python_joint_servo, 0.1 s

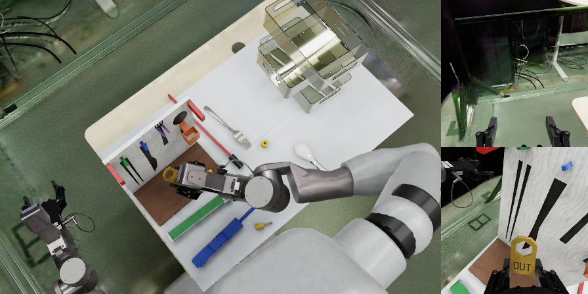R joints 5 46 -53 -126 35 34 -28, 366 -46 189, 71 43 -56, 59 -79 13, 34. L joints -2 14 10 -77 -11 3 -1, 577 246 120, 95 -13 -27, -14 -99 -3, 70. Camera 109 34 1206, 23 -20 -95, -64 -77 0
right.servo_j([0.082, 0.808, -0.922, -2.202, 0.611, 0.593, -0.494])
right.gripper.move(0.034)
left.servo_j([-0.037, 0.238, 0.173, -1.343, -0.197, 0.055, -0.021])
left.gripper.move(0.070)

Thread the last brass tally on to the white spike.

right.servo_j([0.104, 0.874, -0.904, -2.203, 0.659, 0.648, -0.422])
right.gripper.move(0.000)
